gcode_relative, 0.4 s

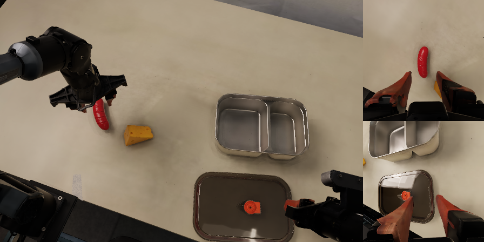R 175 -238 72, 31 42 -85, 21 -90 -37, 46. L 259 268 81, 5 6 -100, 62 -78 -2, 52. Camera -9 -38 720, 41 14 -90, 32 -95 0

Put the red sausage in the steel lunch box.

T1 G91 G1 X0.0 Y0.0 Z0.0 A0.0 B0.0 C0.0 S46.0
T2 G91 G1 X3.7 Y3.5 Z-26.8 A0.0 B0.5 C-1.5 S59.5
